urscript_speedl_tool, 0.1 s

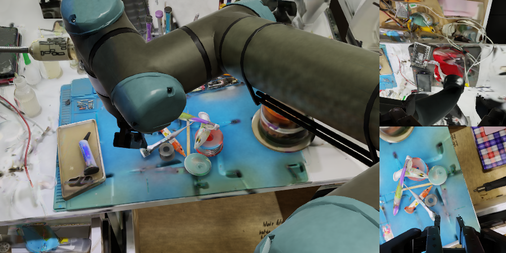R -110 714 509, 8 99 8, -20 10 -98, 25. L -569 430 307, -5 88 47, -99 1 -12, 87. Camera 845, -3 80 59, 100 4 0

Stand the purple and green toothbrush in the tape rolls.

speedl(in_tool([0.098, -0.137, 0.066, -0.15, -0.05, 0.67]), a=5) # right
rq_move(181) # right
speedl(in_tool([0.000, 0.000, 0.000, 0.00, 0.00, 0.00]), a=5) # left
rq_move(1) # left
